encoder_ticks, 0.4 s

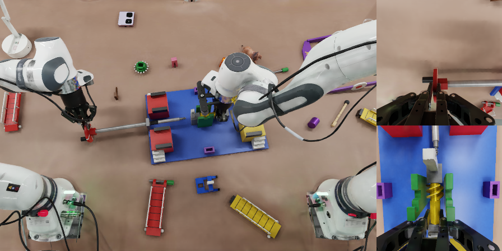R joints 11 22 39 -131 -22 150 -31, 321 -91 65, -3 7 -100, 99 16 -2, 21. L joints -12 -3 -4 -155 -13 126 -14, 258 420 87, -48 -7 -87, 14 -99 1, 9. Camera -94 15 1027, 35 1 -94, 1 -100 -1
2176,2298,2488,556,1797,3753,1694,21,1916,2013,2003,290,1897,3480,1894,9

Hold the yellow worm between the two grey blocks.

2176,2298,2488,556,1797,3753,1694,0,1906,2047,1992,322,1885,3476,1882,0
